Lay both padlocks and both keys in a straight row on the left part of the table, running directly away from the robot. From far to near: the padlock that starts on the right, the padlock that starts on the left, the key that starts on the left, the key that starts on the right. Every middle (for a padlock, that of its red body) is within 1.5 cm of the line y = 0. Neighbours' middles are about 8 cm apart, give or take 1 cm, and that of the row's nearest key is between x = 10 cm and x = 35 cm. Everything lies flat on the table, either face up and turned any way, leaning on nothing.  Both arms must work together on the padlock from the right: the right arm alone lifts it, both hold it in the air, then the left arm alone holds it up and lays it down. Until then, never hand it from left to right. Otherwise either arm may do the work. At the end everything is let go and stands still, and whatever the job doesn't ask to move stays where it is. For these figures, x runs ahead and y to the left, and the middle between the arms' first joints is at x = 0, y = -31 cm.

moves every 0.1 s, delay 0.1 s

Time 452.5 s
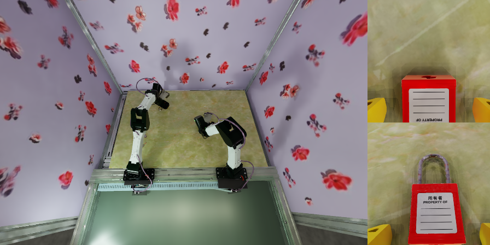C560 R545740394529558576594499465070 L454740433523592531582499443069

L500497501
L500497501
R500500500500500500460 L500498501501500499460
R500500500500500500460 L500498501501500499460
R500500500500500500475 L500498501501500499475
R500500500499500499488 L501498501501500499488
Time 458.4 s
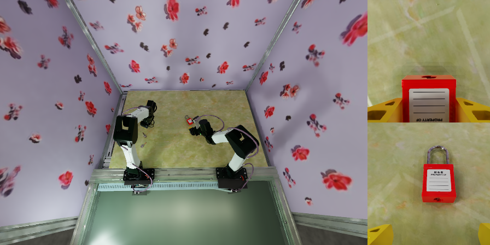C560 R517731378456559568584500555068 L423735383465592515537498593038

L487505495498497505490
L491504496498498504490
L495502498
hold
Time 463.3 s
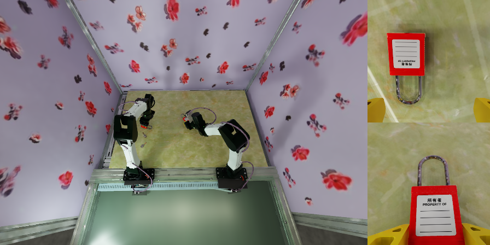C560 R503729388451561562578499563038 L430726385485599506532499595070

R458491484500476502490 L525480490490498480500
R459498481499476501490 L525485490488498479500
R457500479498474501490 L526485489487498478500
R452498480499473501490 L531481494488498475500
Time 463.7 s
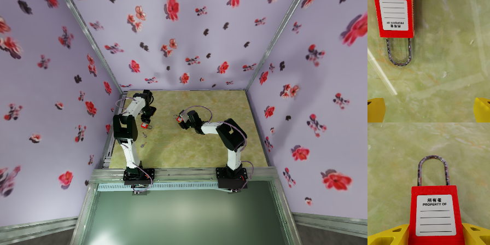C560 R491727386439560552564499577038 L437720386503600501531498595070

R451496479499472502490 L534478495489498473500
R454495480499472502490 L535485493489498475500
R456496482499473502490 L535493491489499477500
R459497485498477502490 L526496490491499484500
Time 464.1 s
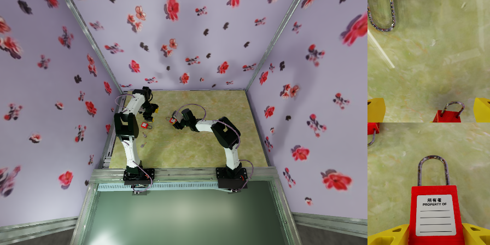C560 R478727384429560538547499588038 L445717387523597495529498596070

R464499485498481501490 L518494491493499489500
R469499485498484501490 L511491493495499492500
R479498485498488501490 L508491493496499494500
R483498487498490501490 L507491493496499495500
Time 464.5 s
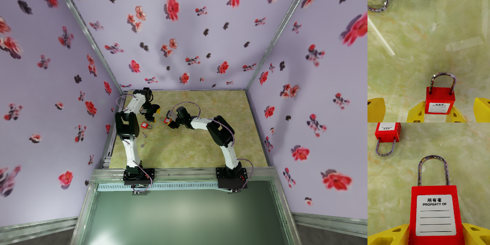C560 R469728384425560529535499594038 L448718387531595492528499596070

R484497489498492502490 L507492493496500495500
R482496491498493502490 L505492495496500496500
R482496491498493502490 L504494497498500497500
R483496491498493502490 L502498497
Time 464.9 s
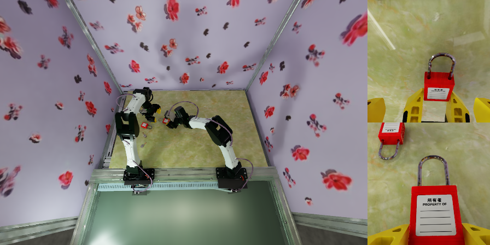C560 R466728384425560527533499594038 L450716386534594490527500596070

R484497492498494502490 L501501497
R484497492498494502490 L500502498
R487497491498495502490 L499502499
R489497490498495502490 L499502499
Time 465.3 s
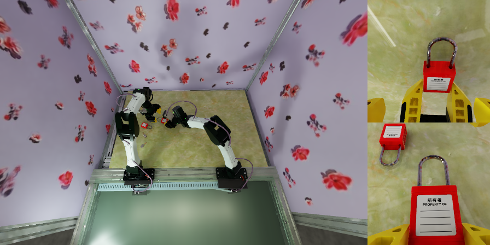C560 R463728385425560527532498595038 L450715385535593489527501596070

R492497490498495502490 L499502499
R493497491498495502490 L499502499
R493496492498495502490 L499502499
R493496492498495502490 L499502499
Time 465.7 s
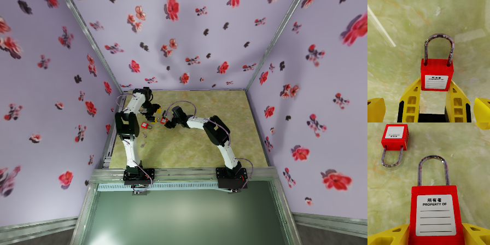C560 R462728385425560526532499595038 L450715385535593489527501596070

R493496492498496502490 L500502499
R495498492498496502490
R497499494499497501490
R499500497
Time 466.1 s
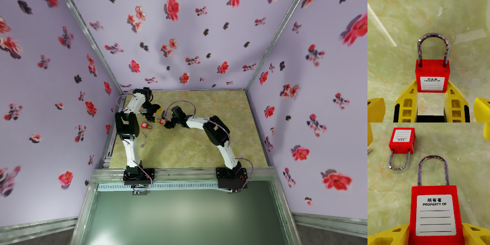C560 R460727383423560523529500596038 L450716385535593489527501596070

hold
hold
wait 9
L502507501
L505515500
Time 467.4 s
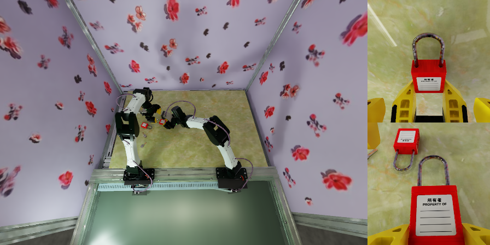C560 R460727382422559521527501596038 L450716385535593488527502596070

L506520500
L508519502
L509515504
L508509505
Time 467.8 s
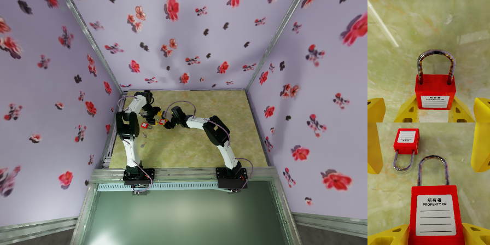C560 R460727382422559521527501596038 L450722383535593487527503596070

L507507505
L507507504
L507508503
L508509501
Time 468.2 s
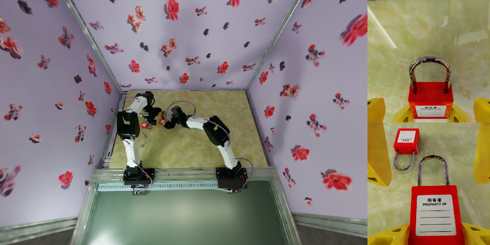C560 R460727382422559521527501596038 L451724384535593488528502596070

L508509502
L507510501
L506507502
L505505502
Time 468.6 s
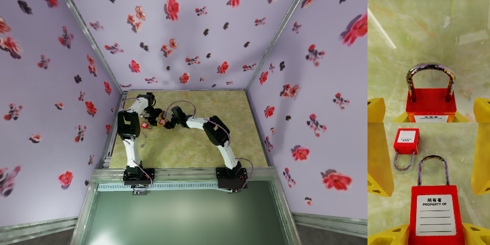C560 R460727382422559521527501596038 L452727383535593489528501596070

L505503503
L504503502
L504502501
L504502501
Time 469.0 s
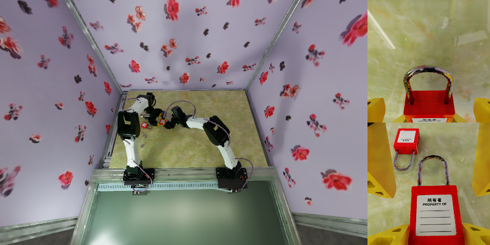C560 R460727382422559521527501596038 L453727384535593489527501596070

L504502501
L503502501
L501502501
hold
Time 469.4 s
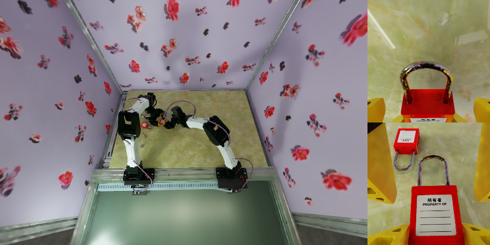C560 R460727382422559521527501596038 L454727384535593489527501596070

hold
hold
hold
L500499501500500500460
L499499501500500500460
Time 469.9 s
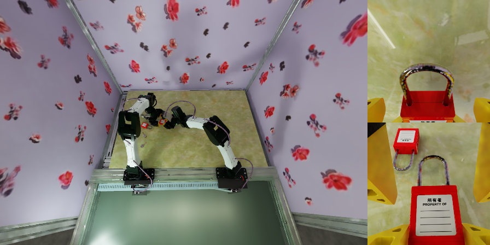C560 R460727382422559522527501596038 L454728384535593489527501596070

L500499501500500500474
L500499501500500500488
L500499501500500500488
L500499501500500500488
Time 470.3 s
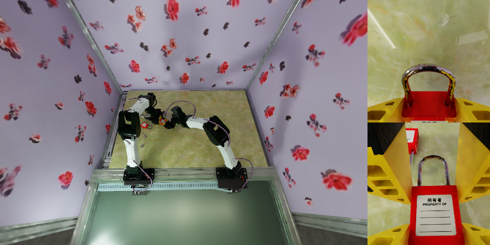C560 R460727382423559522528501596038 L454728384535593489527501596038

hold
hold
hold
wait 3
R499500499500500500522
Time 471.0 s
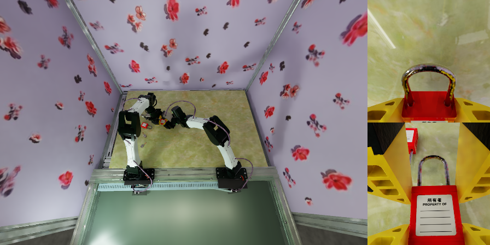C560 R460727383423559522528501596038 L454728384535593489527501596038

R499500499500500500522
R499500499500500500516
L499498500
L499497500
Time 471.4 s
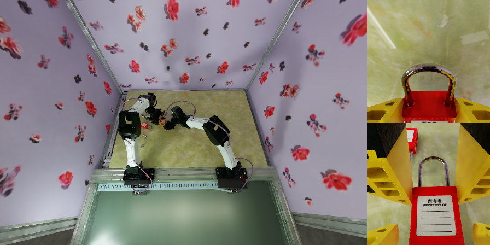C560 R460727383423559522528501596059 L454728384535593488527502596038

L499497500
R510498497 L490497503
R520497494 L481498505500498500490
R530494492 L473498508500496500490
R532481493 L466501508498494500490
R532466501504502505534 L465503508498494500490
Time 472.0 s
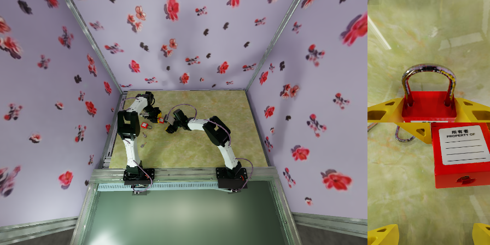C560 R466734378426565519528504596059 L449727387536593492523500597038

R532461505505504507534 L467503508498495500490
R531466505505506506518 L465502510498495500490
R531472504504508505500 L462502512498494499490
R523478504503507504500 L469502508498495499490
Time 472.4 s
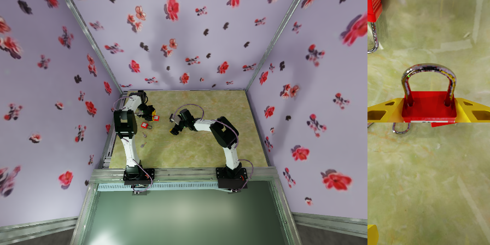C560 R476729377426563524532502595093 L438727393536593496513499599038

R523479507503508504500 L468503507497495499490
R525478511503510504500 L469502508497495499490
R525479512503511503500 L472502508497496499490
R531478514503513503500 L471503507497495499490
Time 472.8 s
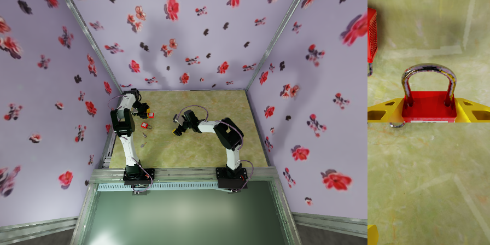C560 R483728376427562527536502593093 L428727399536593500504499600038

R534477515503515503500 L471504505496495499490
R541478515503516503500 L477508503497496499490
R540479516503517503500 L483512500497496499490
R536480516503515503500 L489514497496497499490
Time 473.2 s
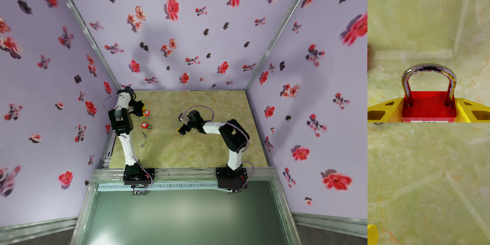C560 R493726378430562536547502588093 L419728403536593502497499600038

R530481514503513502500 L492514498497498499490
R522483512503511502500 L494512499498498499490
R515484509503508502500 L494512499
R510485507502506502500 L494513500
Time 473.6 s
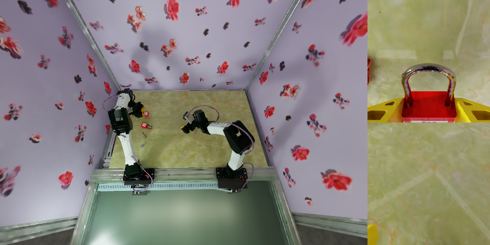C560 R500725380434562542555501584093 L417731403536593501496501600038

R508486507502505502500 L495515500
R508486507502505502500 L496518500
R508486507502504502500 L497520499
R508486507502504502500 L497522497498498499490
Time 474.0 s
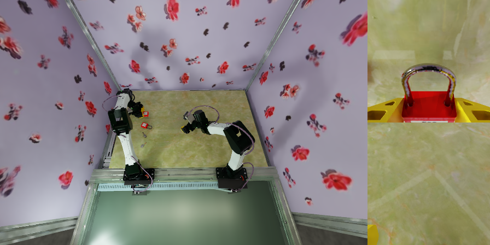C560 R500725380434562543555501583093 L417732403536593502495500600038

R507488505502504502500 L497522497
R504493503 L497519497
L497515497
L497513497
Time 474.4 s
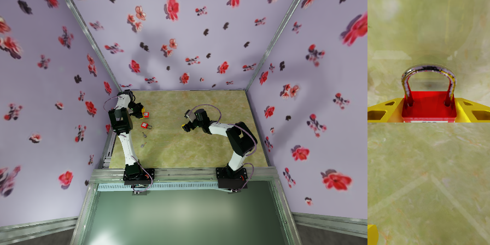C560 R502721382434559547558500581093 L416735404536593501495501600038

R500502500 L497512496
R500502499 L497512496
R500502499 L497512496
L498510497
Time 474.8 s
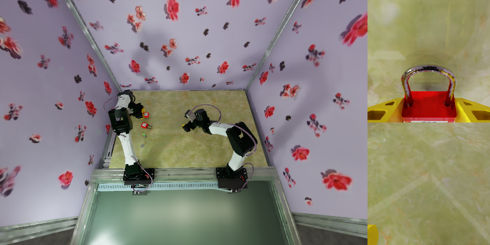C560 R502721382434559547558501581093 L416736403536593501494501600038

L499506499
L500502500
hold
hold
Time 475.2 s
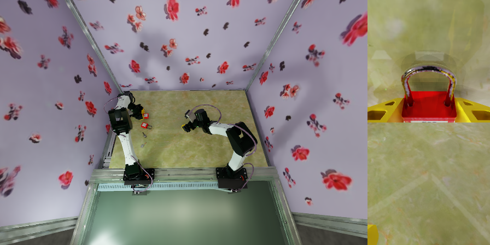C560 R502721382434559547558501581093 L415738403536593501493502600038

hold
L501501499
L501502499
L501502500500500499515
L501501500501500499515
L501500501501500499512
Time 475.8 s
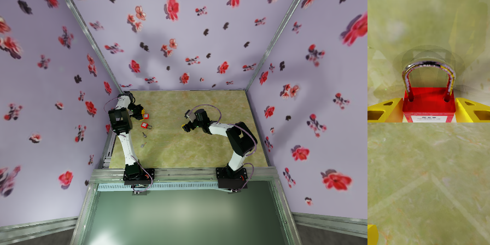C560 R502721382434559547558501581093 L415739403537593501493502600046

hold
L501498501
L501498501
L498489501
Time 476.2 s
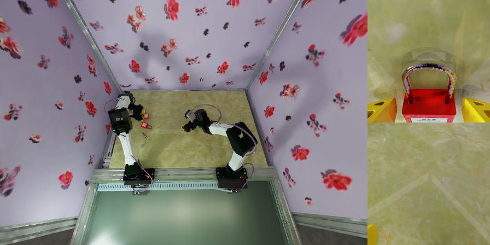C560 R502721382434559547558501581093 L416739403537593501493502600052

L494480500
L489467499
L486454499
L484446496
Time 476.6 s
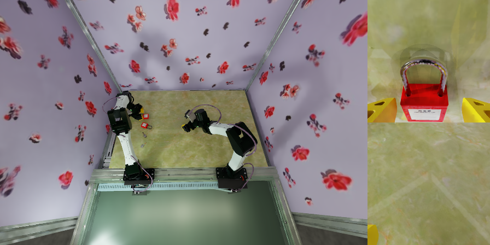C560 R502721382434559547558501581093 L413735404537593503491500600052

L485444491497503500500
L492457486495503499540
L500474482492504498540
L505491479490504498522
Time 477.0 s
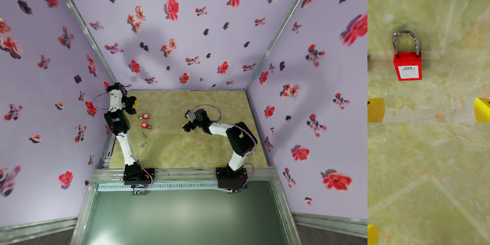C560 R502721382434559547558501581093 L407718407535593510490494599081

L506499483492504498500
L505500487494503499500
L504498490496503499500
L504498491496503499500
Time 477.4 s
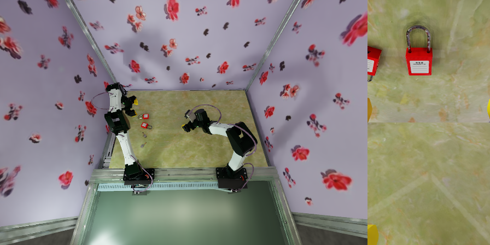C560 R502721382434559547558501581093 L407717405537593505490498600092

L504498491496503500500
L503498493497503500500
L502499495
L501499496
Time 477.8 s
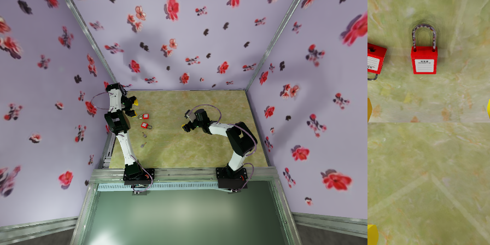C560 R502721382434559547558501581093 L408717404537593503492500600092

L501500495
L501500495
L501500493
L501500493
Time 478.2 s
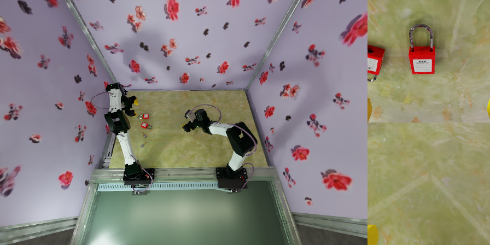C560 R502721382434559547558501581093 L407717404537593504493499600092

L501500493497500500500
L501500493497500499500
L502500493497500499500
L502500493497500499500
L502500493497500499500
L502500493497500499500
L502500493497500499500
L502500494
L502499494
L502498495
L502498495
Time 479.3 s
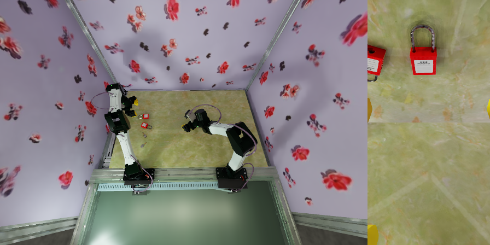C560 R502721382434559547558501581093 L408718404537593503493500600092

L501497496
L501497496
L501497496
L501497496
L501497496
L502497496
L502497496
L501497495
L501498495
L501498495
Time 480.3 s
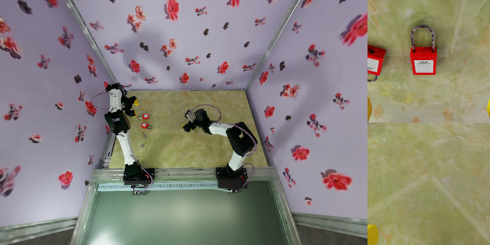C560 R502721382434559547558501581093 L408717404537593503493500600092

L502498495
L502498495
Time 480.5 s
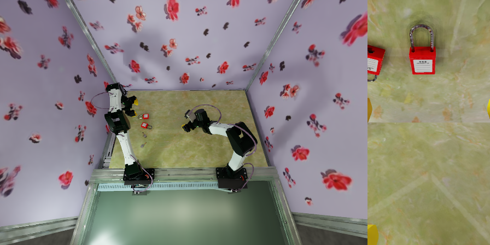C560 R502721382434559547558501581093 L407717404537593503493499600092

done
